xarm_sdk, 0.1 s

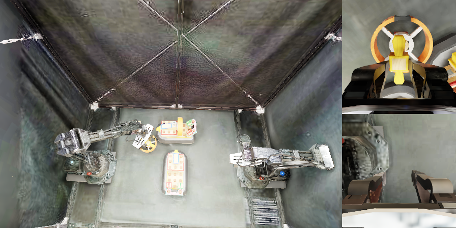R 1 -333 200, -1 1 -100, 0 100 1, 45. L 138 175 96, -3 -10 -99, 86 -50 2, 31. Camera -219 19 1228, 44 2 -90, 3 -100 0
right.set_servo_cartesian([0.9, -332.9, 200.0, 179.6, -0.4, -179.9])
right.set_gripper_position(728)
left.set_servo_cartesian([138.3, 175.0, 96.3, 178.7, 5.9, 59.7])
left.set_gripper_position(490)

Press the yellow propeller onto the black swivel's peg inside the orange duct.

right.set_servo_cartesian([1.2, -333.0, 200.0, 179.7, -0.4, -180.0])
right.set_gripper_position(736)
left.set_servo_cartesian([144.1, 180.0, 85.8, 179.3, 5.7, 61.5])
left.set_gripper_position(0)
